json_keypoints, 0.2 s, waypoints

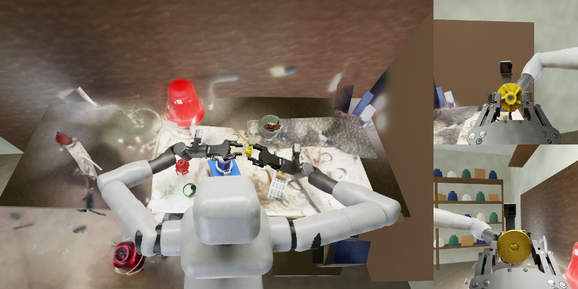R 329 -121 318, 16 89 42, 98 -18 0, 51. L 338 -72 328, -18 -92 35, -98 18 -4, 31. Camera -124 25 1135, 52 -1 -86, -3 -100 -1
{"right": {"points": [309.3, -228.4, 267.9, 294.0, -114.8, 318.1, 364.1, -127.7, 318.0]}, "left": {"points": [360.0, 38.5, 286.5, 313.3, -67.3, 327.3, 363.3, -76.3, 329.5]}}

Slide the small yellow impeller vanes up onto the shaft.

{"right": {"points": [310.6, -229.4, 268.4, 314.6, -118.9, 317.3, 344.1, -124.1, 317.4]}, "left": {"points": [358.9, 30.8, 285.5, 312.7, -75.2, 326.0, 361.4, -84.0, 328.3]}}
